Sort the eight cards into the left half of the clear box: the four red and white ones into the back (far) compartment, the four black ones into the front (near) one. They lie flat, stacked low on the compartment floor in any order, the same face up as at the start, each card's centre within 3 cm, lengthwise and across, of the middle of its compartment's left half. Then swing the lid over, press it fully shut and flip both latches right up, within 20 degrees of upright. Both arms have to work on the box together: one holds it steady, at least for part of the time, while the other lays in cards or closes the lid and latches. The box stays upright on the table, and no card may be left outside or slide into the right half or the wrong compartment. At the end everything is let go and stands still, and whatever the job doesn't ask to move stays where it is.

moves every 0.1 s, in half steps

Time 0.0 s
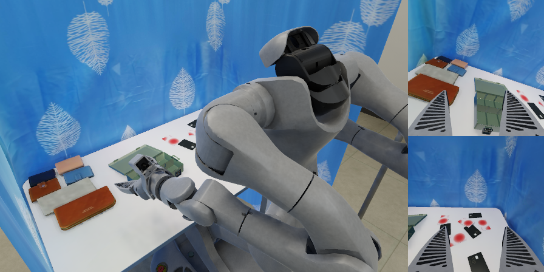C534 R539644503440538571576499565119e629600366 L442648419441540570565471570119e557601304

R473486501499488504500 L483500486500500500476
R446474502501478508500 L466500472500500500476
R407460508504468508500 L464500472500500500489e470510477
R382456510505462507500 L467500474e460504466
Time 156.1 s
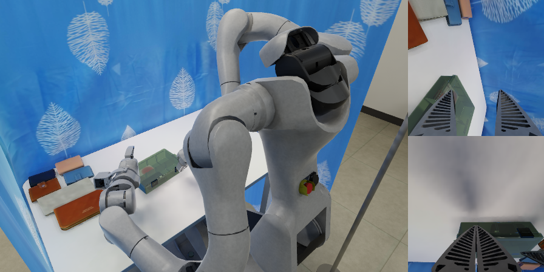C534 R476677453461584538430500428000e531554481 L434661451486535593496406534094e500629309

R500500506 L503506497
R518490481497502495540 L502478488
R535482459494502492540 L504448480
R539478457491500489539 L502440470
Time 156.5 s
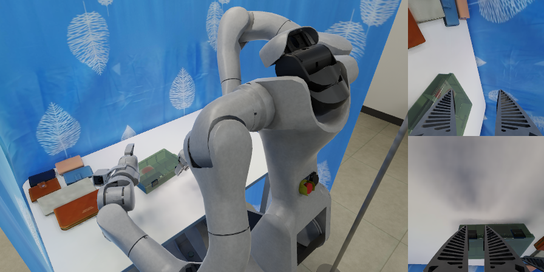C534 R478675449463585536430500429034e531553480 L435657449487536593496407535094e500628307

R531476466489500488516 L500454466
R517486486495500490507 L501478477
R510496501 L499492492
R507502504 L497496497
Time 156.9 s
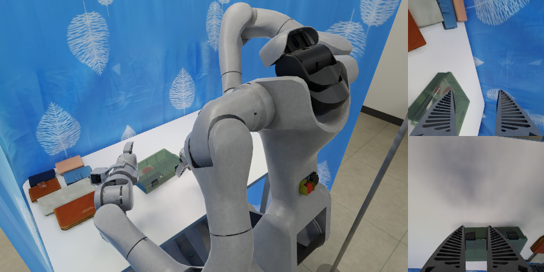C534 R481672444467589533430500429049e533552482 L436652445487536592496407536094e501625304

R506502502 L496494499
R506502502 L496494499
R506502502 L496496499
R504500501 L497498500
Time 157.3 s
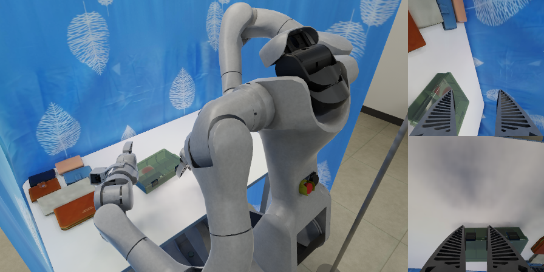C534 R482672445467589533430501429049e533552482 L435651445487536592496407535094e501625304

hold
hold
hold
hold
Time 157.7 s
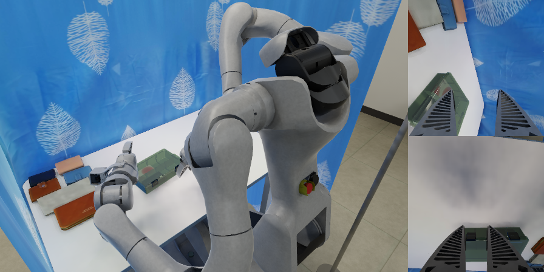C534 R482672445468589533430501429049e533551482 L435651445486536592496407535094e501625304

hold
hold
hold
hold
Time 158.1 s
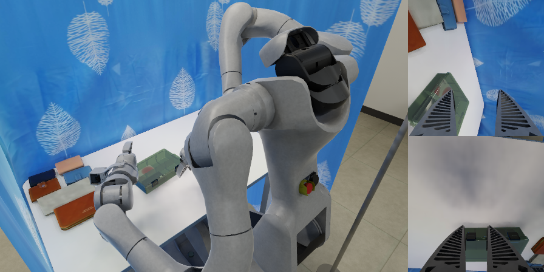C534 R482672445468589533430501429049e533551482 L435651445486536592496407535094e501625304

hold
hold
hold
hold
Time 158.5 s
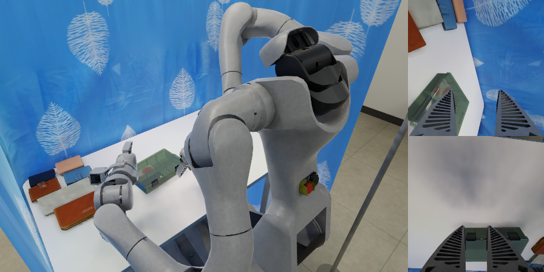C534 R482672445468589533430501429049e533551482 L435651445486536592496407535094e501625304

done
